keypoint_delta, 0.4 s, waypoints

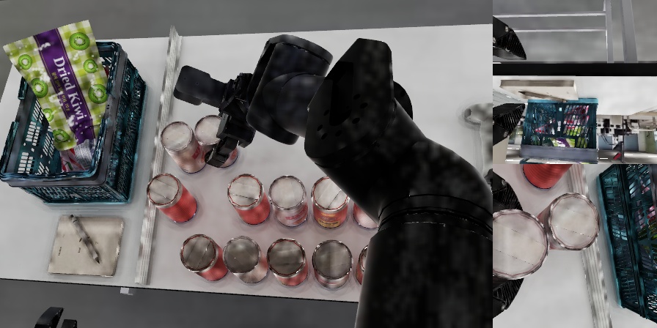R -194 795 387, -51 85 13, 25 0 97, 64. L -494 833 53, 7 31 95, 3 -95 30, 54. Camera 866, -15 91 38, 99 16 0

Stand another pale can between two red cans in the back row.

R503488500504499515495499483 L500500500500496501500505498
